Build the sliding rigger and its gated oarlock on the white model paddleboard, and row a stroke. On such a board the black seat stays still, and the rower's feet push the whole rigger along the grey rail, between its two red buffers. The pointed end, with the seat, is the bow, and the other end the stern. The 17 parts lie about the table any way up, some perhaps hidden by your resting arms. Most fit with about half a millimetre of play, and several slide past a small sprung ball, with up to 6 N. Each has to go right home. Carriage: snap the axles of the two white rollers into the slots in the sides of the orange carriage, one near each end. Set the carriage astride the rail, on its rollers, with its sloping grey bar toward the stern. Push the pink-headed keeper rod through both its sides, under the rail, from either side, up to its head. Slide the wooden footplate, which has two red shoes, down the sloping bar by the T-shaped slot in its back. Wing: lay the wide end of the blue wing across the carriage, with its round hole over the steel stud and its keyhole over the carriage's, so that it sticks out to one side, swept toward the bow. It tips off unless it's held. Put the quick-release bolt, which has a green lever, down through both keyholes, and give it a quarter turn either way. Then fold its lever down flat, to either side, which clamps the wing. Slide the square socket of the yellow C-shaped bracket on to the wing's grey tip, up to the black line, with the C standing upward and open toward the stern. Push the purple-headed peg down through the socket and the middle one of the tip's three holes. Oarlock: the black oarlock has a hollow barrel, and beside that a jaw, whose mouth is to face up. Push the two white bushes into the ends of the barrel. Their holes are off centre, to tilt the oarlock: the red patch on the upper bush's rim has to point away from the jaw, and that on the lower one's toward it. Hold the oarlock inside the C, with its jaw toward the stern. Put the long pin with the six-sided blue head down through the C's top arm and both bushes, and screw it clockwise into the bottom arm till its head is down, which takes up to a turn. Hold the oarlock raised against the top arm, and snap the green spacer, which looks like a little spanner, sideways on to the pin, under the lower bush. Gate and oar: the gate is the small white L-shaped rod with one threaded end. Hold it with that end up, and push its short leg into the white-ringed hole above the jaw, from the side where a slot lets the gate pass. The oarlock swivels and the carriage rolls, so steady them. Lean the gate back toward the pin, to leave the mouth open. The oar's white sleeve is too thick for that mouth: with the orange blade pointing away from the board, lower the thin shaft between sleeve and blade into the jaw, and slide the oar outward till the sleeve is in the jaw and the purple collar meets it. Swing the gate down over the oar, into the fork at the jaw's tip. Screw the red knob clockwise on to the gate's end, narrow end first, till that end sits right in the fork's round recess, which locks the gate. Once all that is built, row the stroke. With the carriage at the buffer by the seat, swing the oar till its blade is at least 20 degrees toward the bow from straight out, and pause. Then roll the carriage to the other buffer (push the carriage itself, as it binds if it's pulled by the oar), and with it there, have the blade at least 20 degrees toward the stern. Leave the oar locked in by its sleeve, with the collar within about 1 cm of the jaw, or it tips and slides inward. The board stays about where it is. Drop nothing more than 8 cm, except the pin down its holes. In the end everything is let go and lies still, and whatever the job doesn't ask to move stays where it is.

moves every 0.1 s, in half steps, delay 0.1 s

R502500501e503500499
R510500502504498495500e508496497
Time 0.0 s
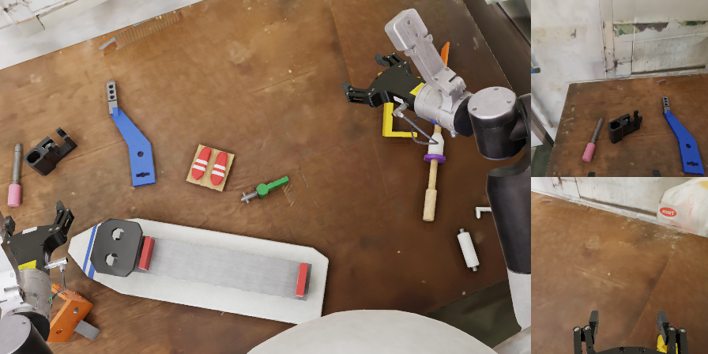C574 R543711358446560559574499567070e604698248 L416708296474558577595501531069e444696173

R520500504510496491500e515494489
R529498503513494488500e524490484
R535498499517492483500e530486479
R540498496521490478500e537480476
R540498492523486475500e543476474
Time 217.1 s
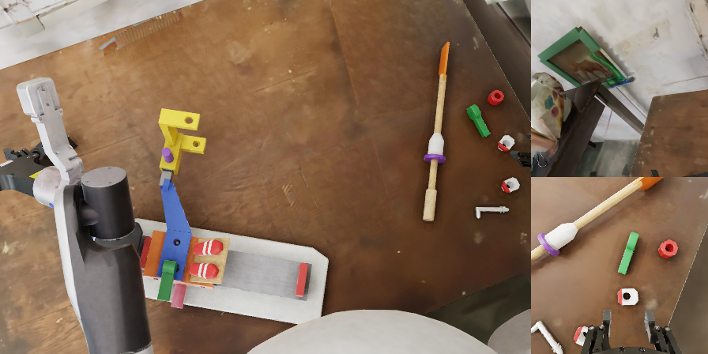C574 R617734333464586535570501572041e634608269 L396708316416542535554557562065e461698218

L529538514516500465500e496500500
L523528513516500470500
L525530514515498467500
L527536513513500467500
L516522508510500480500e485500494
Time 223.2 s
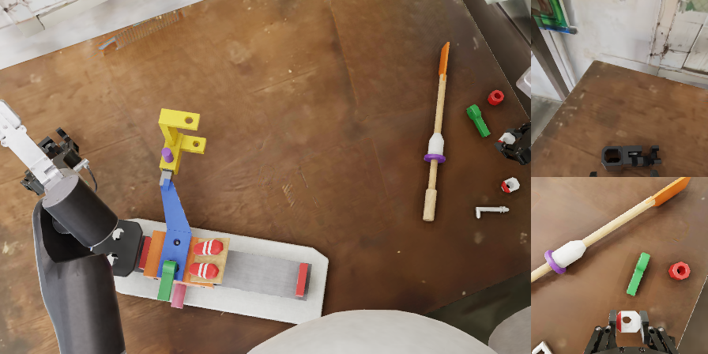C574 R605734335463587534567500574027e636611269 L411726324450571550572501570065e454697215

R441484492
R433488491499498502490
R423488487
R453490494
R451490494501496503490
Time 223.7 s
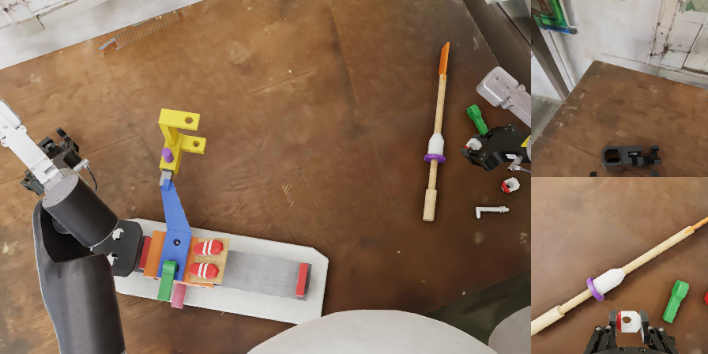C574 R591732332461586532566501575027e635610268 L411726324450571550572501570065e454697215

R437490490
R422488486
R449492493
R449492493501496503490
R437490490
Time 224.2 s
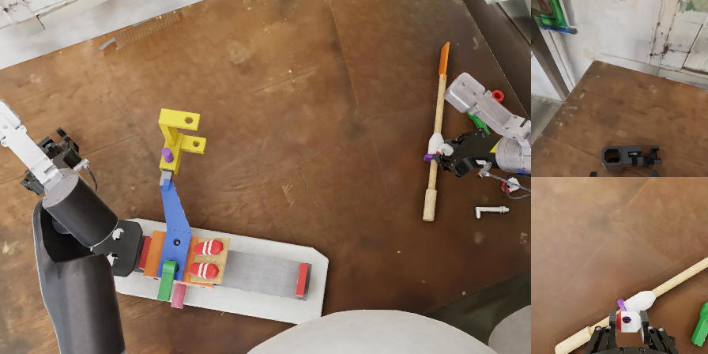C574 R579731329461587532565501576027e636611269 L411726324450571550572501570065e454697215

R422488486
R449490493
R447490492501496503490
R437490490
R420488486
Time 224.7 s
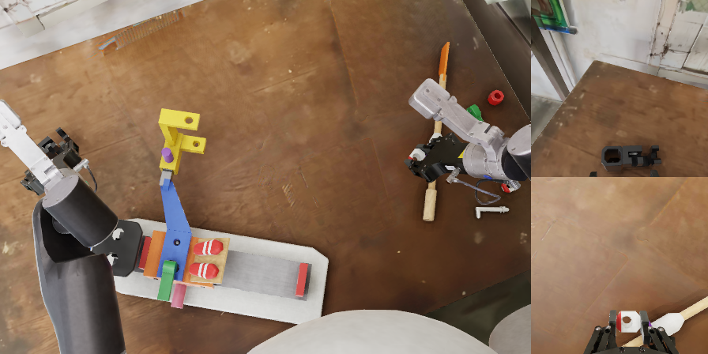C574 R565729326461587531564501577027e636616271 L411726324450571550572501570065e454697215

R448492490
R448494490500496504490
R437498490
R420498486
R446496489
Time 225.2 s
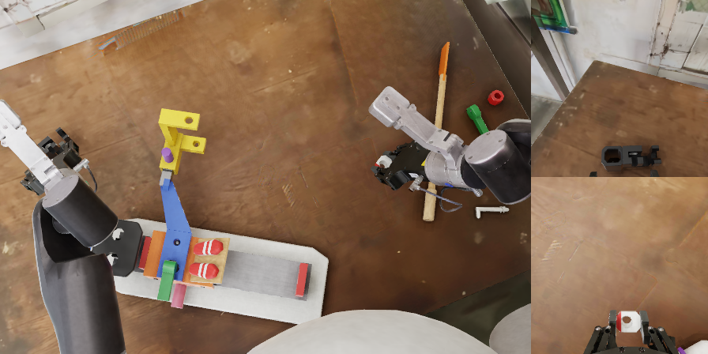C574 R549729323461587531563501578027e636628275 L411726324450571550572501570065e454697215

R448498490500496504490
R437504490
R422504486501496503490
R446500489
R447500492
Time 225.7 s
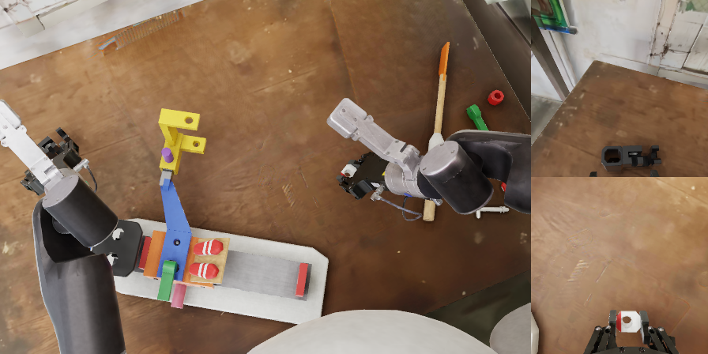C574 R537731320459586530561502579027e633642279 L411726324450571550572501570065e454697215

R437504490
R420504486499496504490
R449500493
R451500494
R441506492
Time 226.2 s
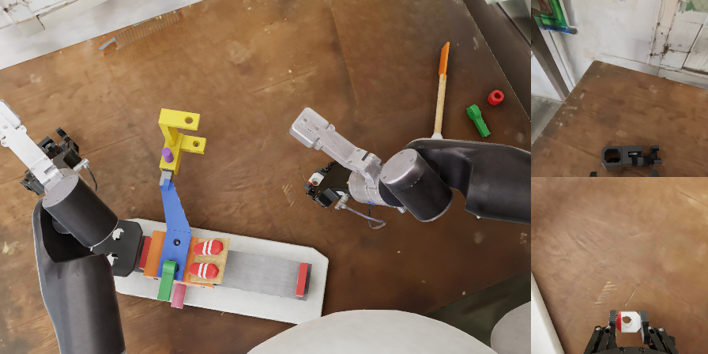C574 R523733317458586528560502580027e626656283 L411726324450571550572501570065e454697215

R423506483
R450502491
R450502491501496503490
R441506492
R434504487
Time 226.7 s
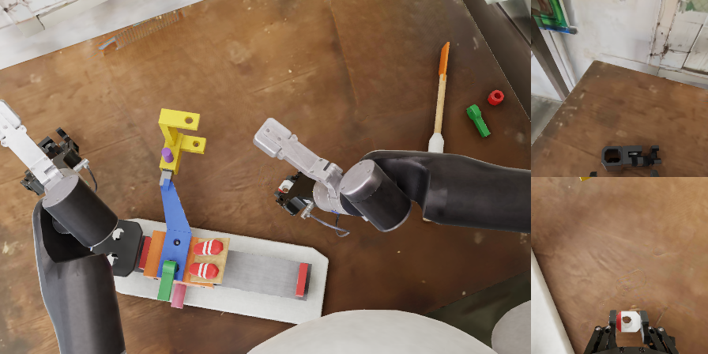C574 R510735314458586528559502581027e616669287 L411726324450571550572501570065e454697215

R452502492
R461504495499498502490
R467508496
R471506497
R475504499
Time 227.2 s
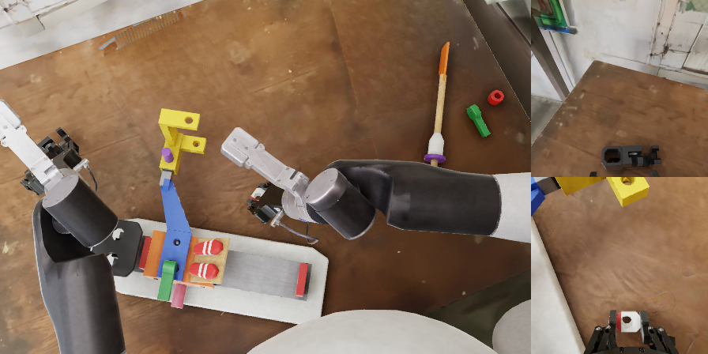C574 R498737311457586527558503582027e606677288 L411726324450571550572501570065e454697215

R480504501
R485502500
R490504503
R494508504
R495510502
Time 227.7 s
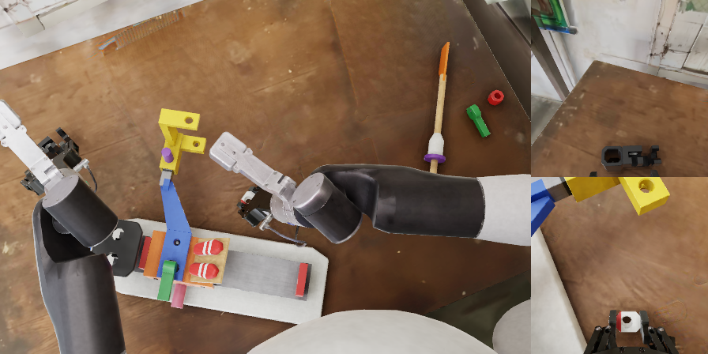C574 R495739310457586527558503582027e602679289 L411726324450571550572501570065e454697215

R495510502
R497506501
hold
hold
hold
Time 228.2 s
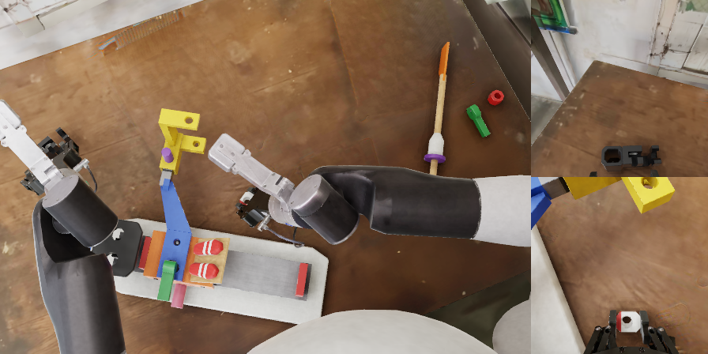C574 R494740310457586528558503582027e602679289 L411726324450571550572501570065e454697215

R499502502
R499504502
R500506500499498502490
R498506499
R504506501
R502504501
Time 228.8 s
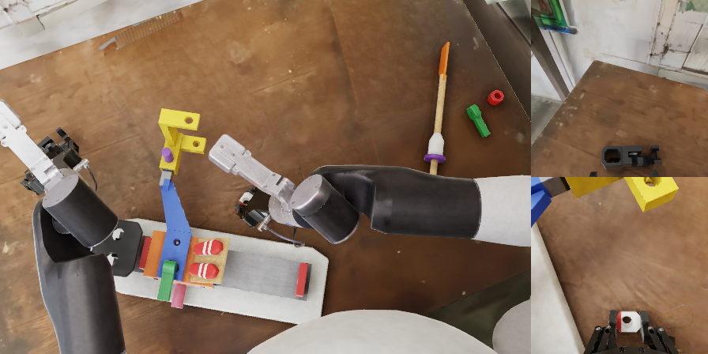C574 R494742310456585527557504582027e602679289 L411726324450571550572501570065e454697215

hold
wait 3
R502502501498500499514 L493508506
R502502501498500499509 L487516510
R499500502500500500507 L482522512
R499498502 L481522514e467488506
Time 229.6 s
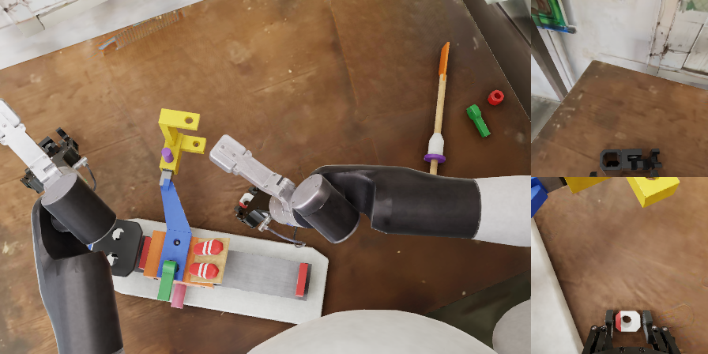C574 R494742310456586526557504582036e603679288 L410728325451571551572500570065e453697216

R503488497 L481520514e467486508
R509480495 L477518510
R510476495 L486516509
R510478495 L490510505
R509480495 L492506503
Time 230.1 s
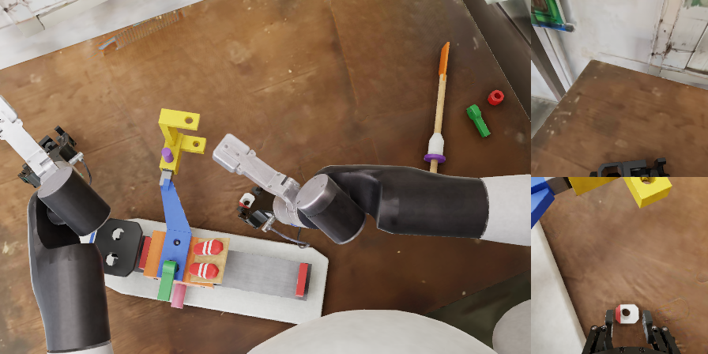C574 R496739309456586526557504582036e604678289 L406733329450571551572500570065e448694218

R506484496 L493506502
R503486497 L496504500500500500460
R504486495 L496502499500500500460e484496498
R506484496 L496502499500500500460e484494498
R505486498 L496502499497502501460
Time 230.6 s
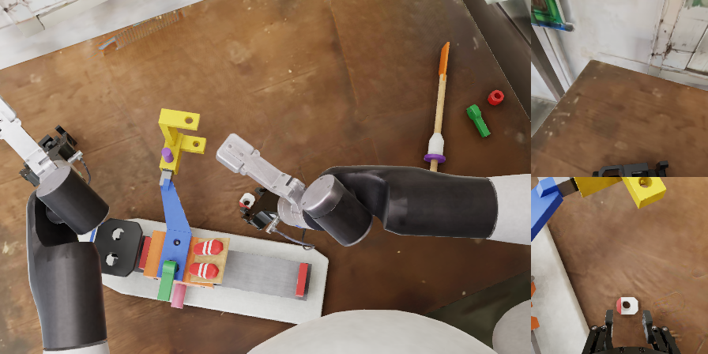C574 R498735308456586526557504582036e606677289 L406733329451571551572500570059e447694218

R503490499 L496502499498500499460
R500494500 L496502499
L497502497
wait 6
Re501502498
R498498506500502504500e504504495
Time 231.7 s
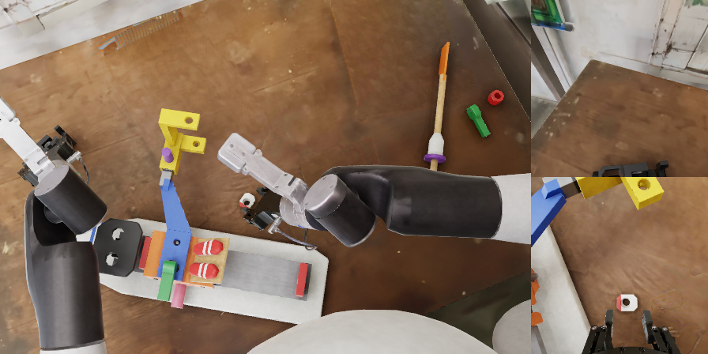C574 R498734308456586527557504582036e607676288 L405733329451571551572500570059e446693218

R496498511499504508500e509506488
R496496516498506510500e513508484
R499494525499510514500e517508479
R502494533500510517500e524508473
R507494542502510518500e527508465
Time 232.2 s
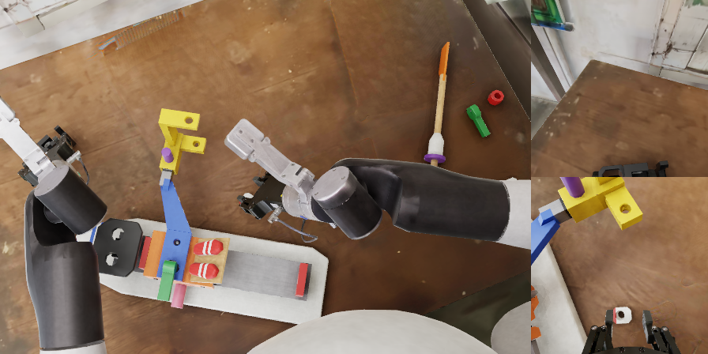C574 R496731313448580529560510579036e609678285 L405733329451571551572500570059e446693218

R512492546505510521500e530508462
R521490551507510520500e534504458
R534490554508508518500e535502456
R542486557512504518500e538498453
R553490555516502513500e539494451
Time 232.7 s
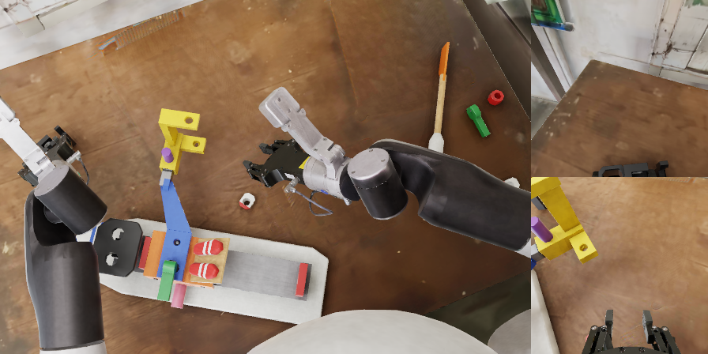C574 R501724329434564540562515577036e618678274 L405733329451571551572500570059e446693218

R564492551518500509500e540490449
R574494542520494504500e541484450
R579496533520490497500e541478450
R586502523520484493500e540474453
R591508510522480487500e540468453
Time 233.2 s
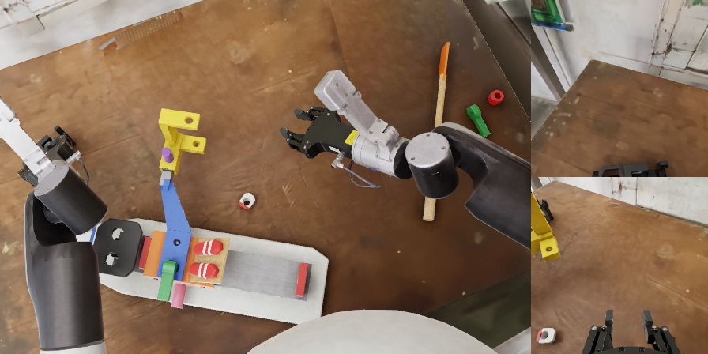C574 R515720339428553546555503583036e627675263 L405733329451571551572500570059e446693218

R598518498520476478500e537464455
R600526486515472472500e535460460
R605532479515470467500e531456465
R612540467511466461500e530454469
R619544461504466457500e526454472
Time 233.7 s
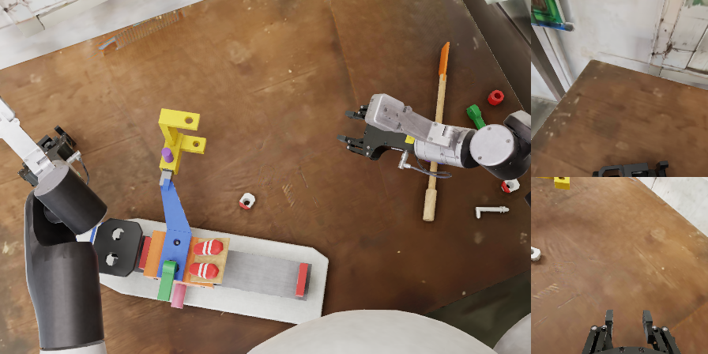C574 R540723337430561537528476593036e636665253 L405733329451571551572500570059e446693218

R626544459501468453500e524454477
R631542457498468452500e520454482
R635538457494468450500e519454486
R638530460491472451500e514456491
R635520463491476453500e512458492
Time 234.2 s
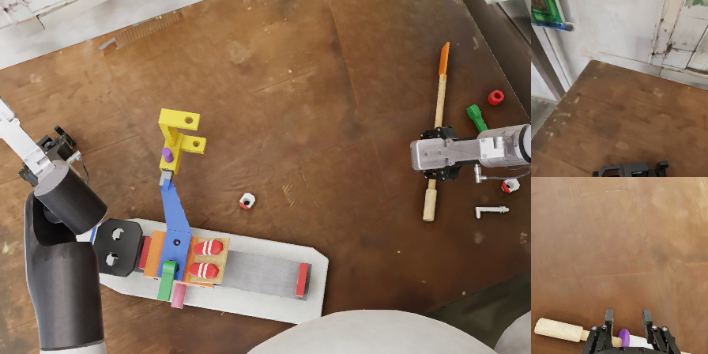C574 R576733325457589516482475595036e642653248 L405733329451571551572500570059e446693218

R630512465490478455500e509462493
R622504469489482457500e508466497
R610496477489486461500e506472500
R594492481492488467500e504476501
R575492484493490474500e504480501
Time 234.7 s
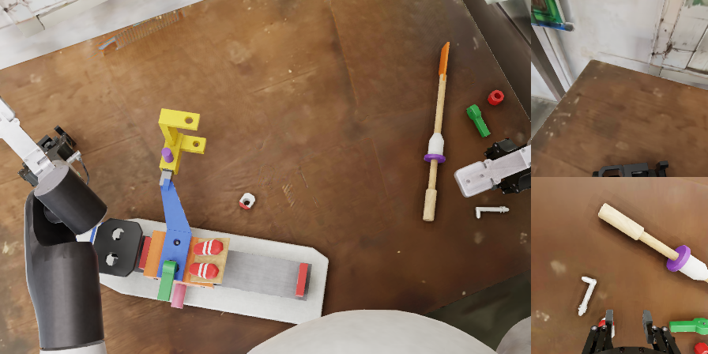C574 R603733319488599505462491592036e643646247 L405733329451571551572500570059e446693218

R555492485492494482500e502486501
R533496492494498489500e501492503
R514500497e500498500
R508502497
R505502498
